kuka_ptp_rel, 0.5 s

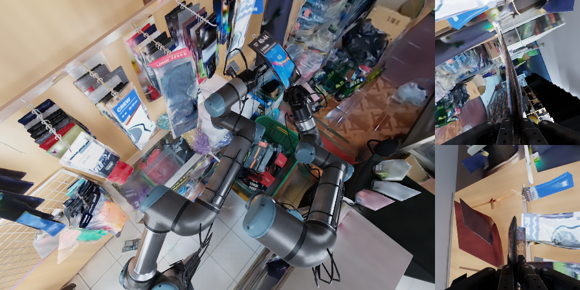R joints 27 -105 130 -85 40 -206, 492 -521 519, 83 7 55, 53 23 -82, 9. L joints 33 -43 40 -173 -108 -246, 570 -474 568, 25 -97 -6, -36 -15 92, 7. Camera 139 -9 1252, 31 -16 -94, -47 -88 0

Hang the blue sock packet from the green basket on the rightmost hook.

R: PTP_REL {A1 0.02, A2 0.01, A3 -0.06, A4 -0.14, A5 0.14, A6 -0.03}
R: GRIP(0.0)
L: GRIP(49.7)
